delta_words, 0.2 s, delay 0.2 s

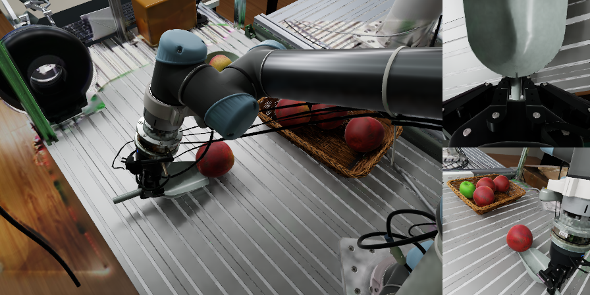R -174 671 380, -31 94 -14, 41 0 -91, 17. Camera 712, 1 80 60, 100 -1 0

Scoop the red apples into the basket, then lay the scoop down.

R right 69 up 2 away 11 ccw 8 close 17
